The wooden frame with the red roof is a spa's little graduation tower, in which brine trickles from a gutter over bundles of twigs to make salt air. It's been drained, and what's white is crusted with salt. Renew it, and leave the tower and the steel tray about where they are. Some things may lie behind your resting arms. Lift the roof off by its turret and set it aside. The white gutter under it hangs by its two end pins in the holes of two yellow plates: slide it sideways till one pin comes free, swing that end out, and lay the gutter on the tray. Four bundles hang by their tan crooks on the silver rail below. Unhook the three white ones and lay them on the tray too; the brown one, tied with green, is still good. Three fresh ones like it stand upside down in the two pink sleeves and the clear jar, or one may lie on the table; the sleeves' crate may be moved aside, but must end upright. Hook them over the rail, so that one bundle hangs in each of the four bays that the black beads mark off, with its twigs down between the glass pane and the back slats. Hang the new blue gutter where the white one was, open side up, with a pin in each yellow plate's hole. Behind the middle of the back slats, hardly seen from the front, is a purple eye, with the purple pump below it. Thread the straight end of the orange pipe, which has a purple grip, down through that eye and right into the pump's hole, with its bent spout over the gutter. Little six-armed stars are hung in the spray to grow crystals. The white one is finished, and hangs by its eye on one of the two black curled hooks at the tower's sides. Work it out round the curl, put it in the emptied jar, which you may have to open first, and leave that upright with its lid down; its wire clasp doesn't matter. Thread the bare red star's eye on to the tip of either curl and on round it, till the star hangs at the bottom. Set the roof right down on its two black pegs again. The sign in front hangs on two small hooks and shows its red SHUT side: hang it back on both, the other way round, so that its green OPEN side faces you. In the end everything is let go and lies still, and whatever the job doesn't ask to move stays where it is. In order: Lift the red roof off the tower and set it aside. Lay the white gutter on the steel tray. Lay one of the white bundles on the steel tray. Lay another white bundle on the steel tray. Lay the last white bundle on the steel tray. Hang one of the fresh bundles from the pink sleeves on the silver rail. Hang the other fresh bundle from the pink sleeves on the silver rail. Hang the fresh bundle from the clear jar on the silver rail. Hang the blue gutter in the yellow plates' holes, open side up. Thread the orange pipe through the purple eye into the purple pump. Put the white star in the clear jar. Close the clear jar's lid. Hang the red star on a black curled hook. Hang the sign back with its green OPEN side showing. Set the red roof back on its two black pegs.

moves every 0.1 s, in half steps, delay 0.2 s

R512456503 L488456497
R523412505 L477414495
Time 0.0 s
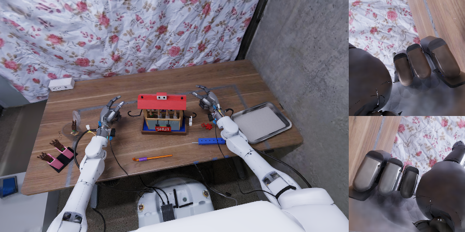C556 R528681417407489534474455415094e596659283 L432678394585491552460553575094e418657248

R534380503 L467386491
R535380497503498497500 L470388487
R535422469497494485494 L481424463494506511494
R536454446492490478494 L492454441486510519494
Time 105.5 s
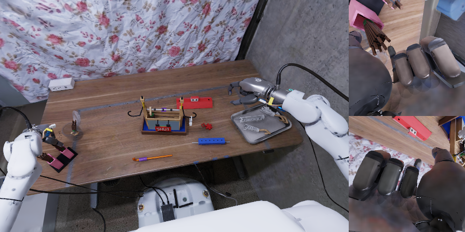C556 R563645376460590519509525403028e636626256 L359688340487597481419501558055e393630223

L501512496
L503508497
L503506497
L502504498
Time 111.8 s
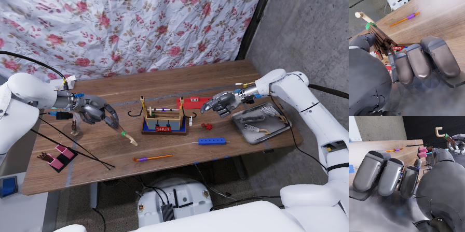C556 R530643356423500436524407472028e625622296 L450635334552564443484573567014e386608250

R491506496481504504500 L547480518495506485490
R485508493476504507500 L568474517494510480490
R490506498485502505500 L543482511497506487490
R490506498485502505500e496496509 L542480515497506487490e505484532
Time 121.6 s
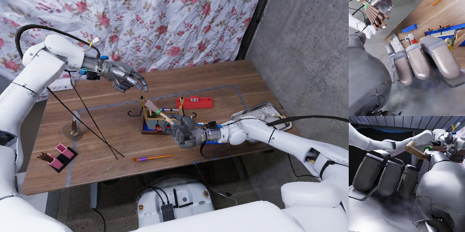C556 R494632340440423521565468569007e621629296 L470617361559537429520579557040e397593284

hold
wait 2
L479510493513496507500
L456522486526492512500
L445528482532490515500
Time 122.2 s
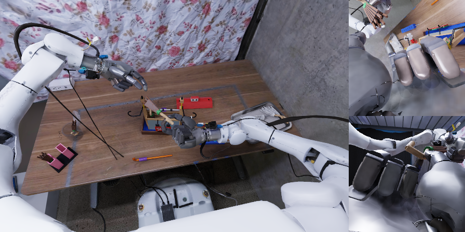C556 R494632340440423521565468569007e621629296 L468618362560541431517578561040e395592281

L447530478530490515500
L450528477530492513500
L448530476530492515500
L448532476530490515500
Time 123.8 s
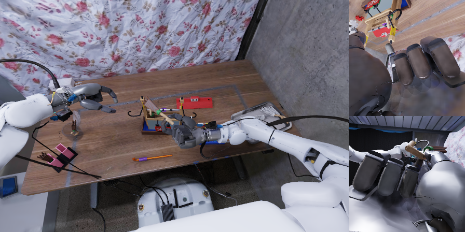C556 R494632340440423521565468569007e621629296 L436636354543590503485504599040e387614229

L436526466517486508500
L483510486510496502500
L488510491508496502500
L485510493509496504500
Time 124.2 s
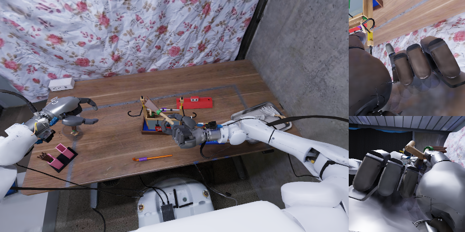C556 R494632340440423521565468569007e621629296 L420641348536591522473488596040e394627213

L485510493509496504500
L487508493507498504500
L489508494508498502500
L485508495507496504500
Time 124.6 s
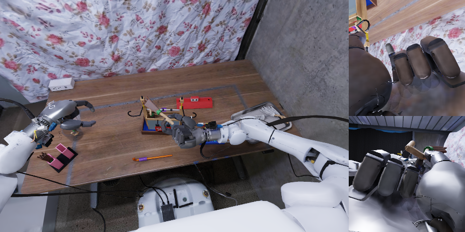C556 R494632340440423521565468569007e621629296 L418643347532590528472480594040e396630209

L485510493505496503500
L491506494
L497504497
hold
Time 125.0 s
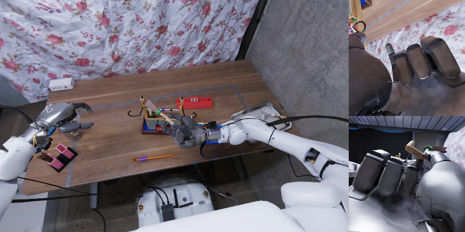C556 R494632340440423521565468569007e621629296 L416644346530590533471476592040e398632207

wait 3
Re500500500
R498500500502500500496e500500500
R495502497506502499496e500502500
R491506496509502498496e498504500
R489506494509502498496e496506499
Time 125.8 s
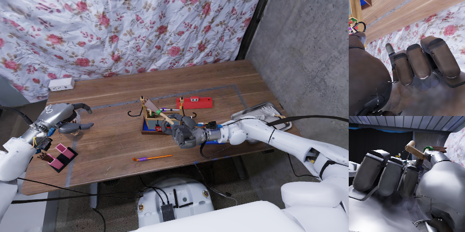C556 R493632340440423520565466568007e621629297 L415644346530590533471476592040e398632207

R486508491513502499496e496508501
R484508490515502499496e493508503
R482506490516502499496e491510502
R480504489520502500496e491510502
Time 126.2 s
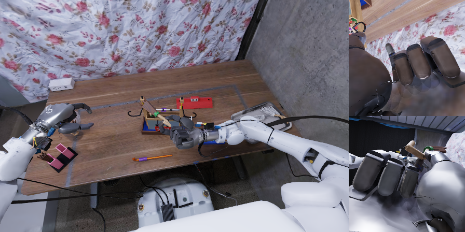C556 R491634338438422513566459563007e620630297 L415644346530590533470476592040e398632207

R478500489522504501496e491512502
R476500489527504500496e491512502
R476496489528504502496e489512502
R478492489530504504496e489514502
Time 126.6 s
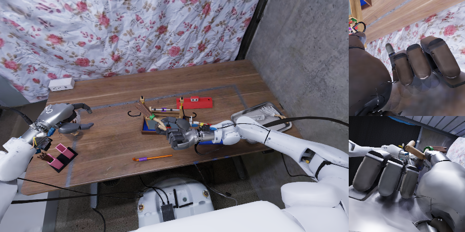C556 R486635336438422500566447553007e619632297 L415644346530590533470476592040e398632207

R476488487534504505496e487514501
R477484485538504506496e487516501
R477478483539504508496e487516501
R478474481541504511496e485516501
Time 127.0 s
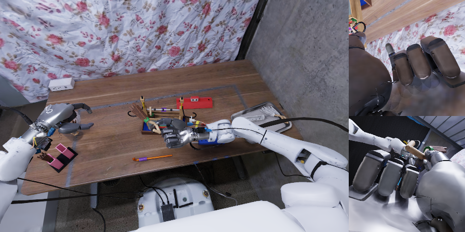C556 R482634334439423482569437536007e617634298 L415644346530590533470476592040e398632207

R478470477542504513496e485516501
R481464473544504516496e485518501
R482460468548502516496e484518501
R486458462550500517496e484518501
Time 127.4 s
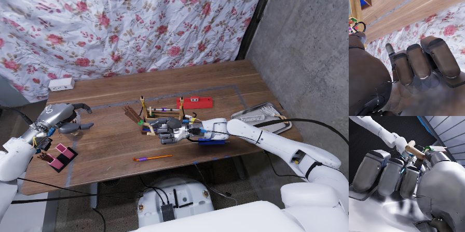C556 R478629330444428459575435512007e614637298 L415644346530590533470476592040e398632207

R489456457551500519496e482518500
R490454451555500522496e482518498
R492456443555498522496e482518500
R497460438557496522496e482518500
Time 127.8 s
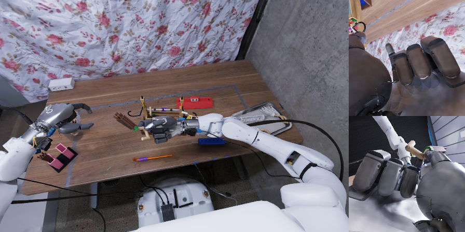C556 R475621321452444433582444488007e611640298 L415644346530590533470476592040e398632207

R500466433558494523496e480518498
R501472429558494523496e480518498
R504480425560494523496e480518498
R506490424562492524496e480518496
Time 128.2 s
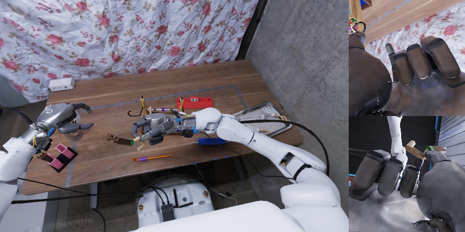C556 R474616308461472412589466470007e607644298 L415644346530590533470476592040e398632207

R508500426563492522496e478518497
R507512430563492520496e480518496
R508522434564490518496e478516495
R506532442565490514496e478516495
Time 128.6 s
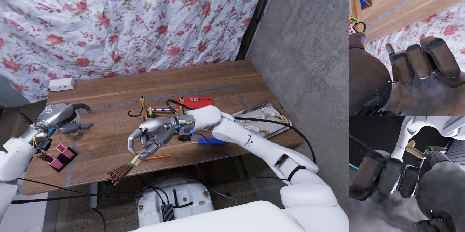C556 R476618293467513406594495466007e603647298 L415644346530590533470476592040e398632207

R506542452565492512496e478516495
R504548462565492512496e481516494
R503556476565494510496e479516493
R500560490564494508496e481516494
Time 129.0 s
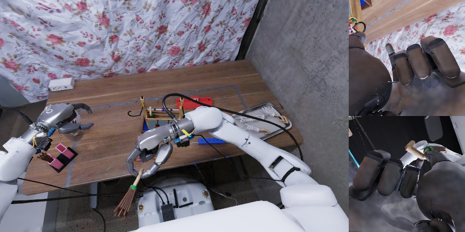C556 R476629284470554421595517475007e599650297 L415644346530590533470476592040e398632207

R500562502564496506496e481514494
R499564516563498501496e481514494
R500560529562500499496e481514494
R499556543560502499496e481514494
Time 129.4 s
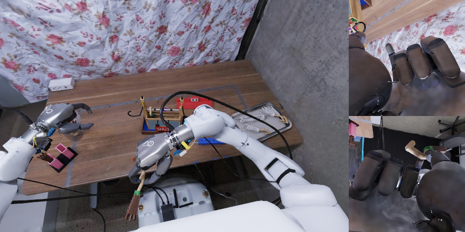C556 R476644286470585456595528489007e595652297 L415644346530590533470476592040e398632207

R501552553558502496496e481512492
R503548564557504494496e481512494
R505538573555508493496e481512492
R508530577551510493496e484512490
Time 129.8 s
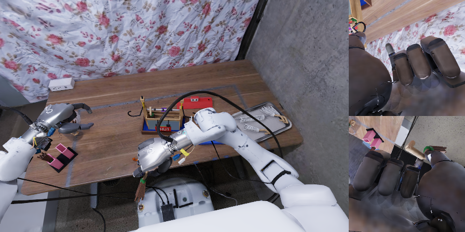C556 R477657298474597498597526498007e591654296 L415644346529590533470476592041e398632207

R511522580549510492496e483510492
R515516583547510490496e483510492
R519508582543512489496e485508495
R522502580541514490496e485508493
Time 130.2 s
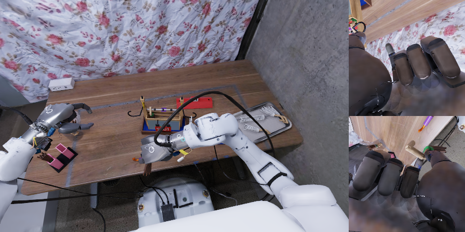C556 R480663317483592536598518499007e588656295 L415644346529590533470476592041e398632207

R526496577537514490496e488508491
R530492572533514489496e487508493
R530486570533514491496e487506493
R530484562529514490496e489506494
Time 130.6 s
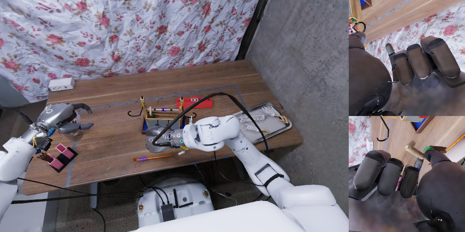C556 R486662335497579562599511491007e585657294 L415644346529590533470476592041e398632207

R531484554524514491496e489506494
R528484549522512492496e491506494
R528484541520510492496e493504494
R525486534516510493496e493504494
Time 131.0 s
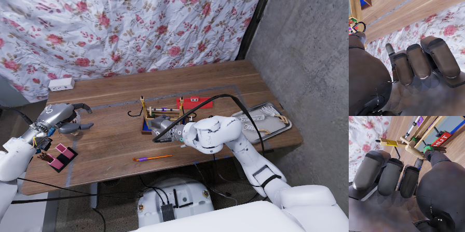C556 R492659348509565576598506483007e582658293 L415644346529590533470476592041e398632207

R521488527513508495496e495504495
R516490520511506496496e497504495
R512494513507504497496e497502495
R507496506e497502497
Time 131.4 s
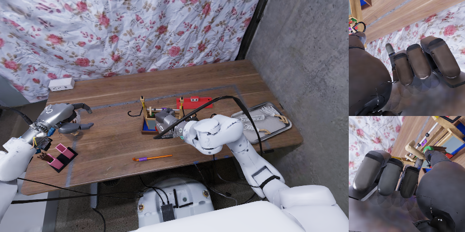C556 R497656355517555581597504477007e581659293 L415644346529590533470476592041e398632207

Re498502498
hold
R498504498
R499504496
